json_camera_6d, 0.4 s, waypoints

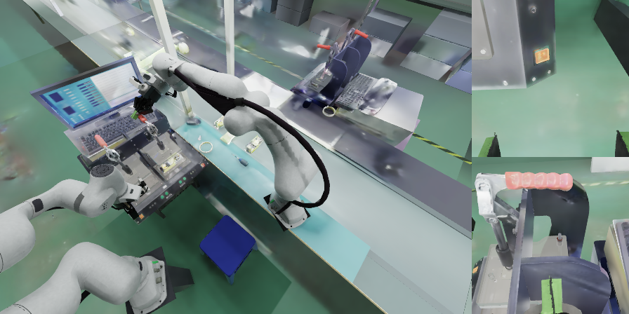R -495 -199 931, -63 78 -1, -72 -58 37, 0. L -508 263 922, -13 63 76, 74 58 -35, 88. Camera 1035, 0 -53 -85
{"right": {"position": [-0.495, -0.199, 0.931], "rotation": [-0.282, -0.243, -0.928, -0.723, -0.582, 0.372], "gripper": 0.000}, "left": {"position": [-0.508, 0.263, 0.922], "rotation": [0.665, -0.515, 0.541, 0.735, 0.578, -0.353], "gripper": 0.088}}

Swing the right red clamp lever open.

{"right": {"position": [-0.505, -0.197, 0.952], "rotation": [-0.294, -0.230, -0.928, -0.711, -0.596, 0.373], "gripper": 0.000}, "left": {"position": [-0.509, 0.264, 0.922], "rotation": [0.665, -0.514, 0.542, 0.735, 0.580, -0.352], "gripper": 0.087}}
